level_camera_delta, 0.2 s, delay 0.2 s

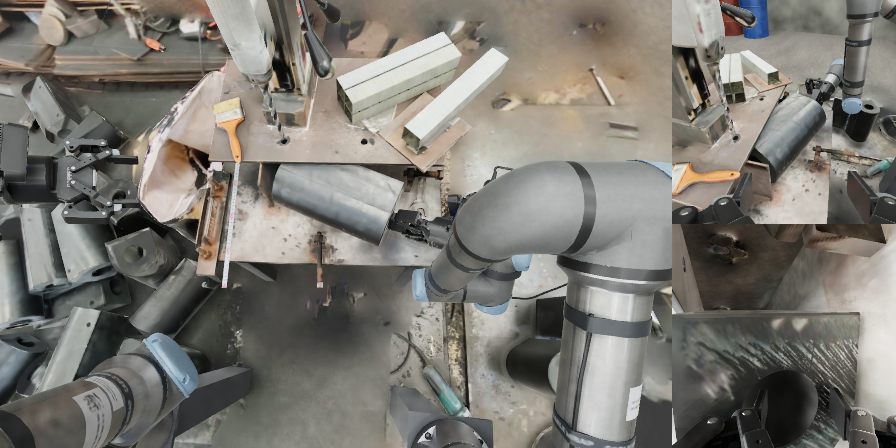R 94 832 273, -85 37 36, 34 93 -16, 56. L -371 527 253, 84 50 19, 22 0 -98, 82. Camera 893, -5 95 31, 100 5 0

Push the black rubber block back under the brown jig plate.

R497496506502500501501 L500500500500500500499
